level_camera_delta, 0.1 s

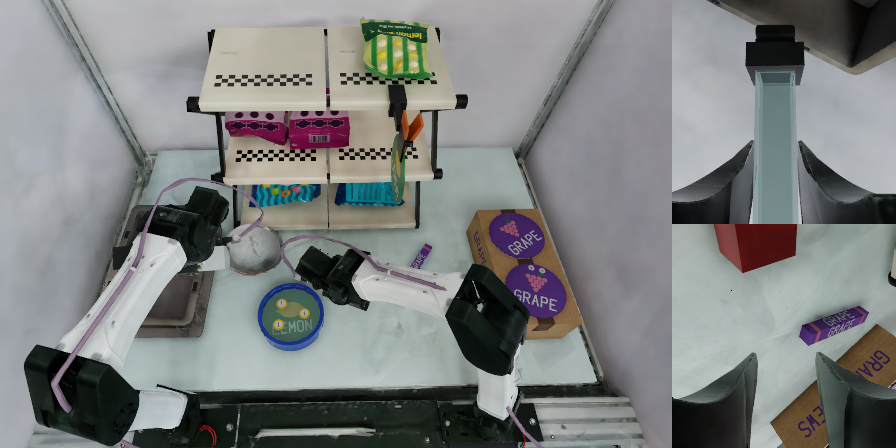R 84 851 413, 17 83 53, 31 -55 77, 43. L -363 691 384, -61 74 28, 12 43 -90, 28. Camera 925, 1 83 56, 100 -1 0

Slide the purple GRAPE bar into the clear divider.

R514493504490474489501 L545519511518500474472
